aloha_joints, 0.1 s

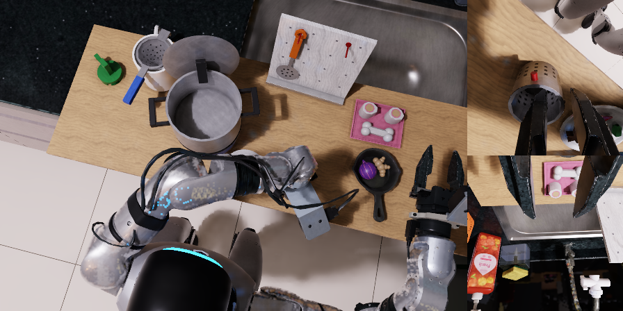R joints -8 -72 -52 -13 75 58 5, 319 -328 217, 100 5 -1, -5 100 1, 36. L joints -133 -1 -111 32 -67 14 -70, 222 -113 44, -9 -5 -100, -69 72 3, 21. Camera 66 -52 848, 24 7 -97, 29 -96 0
[-2.313, -0.013, -1.937, 0.564, -1.175, 0.247, -1.223, 0.27, -0.144, -1.257, -0.904, -0.219, 1.311, 1.015, 0.082, 0.46]

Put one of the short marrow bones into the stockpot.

[-2.334, -0.007, -1.925, 0.594, -1.176, 0.237, -1.270, 0.28, -0.221, -1.247, -0.797, -0.156, 1.360, 1.014, -0.017, 0.47]
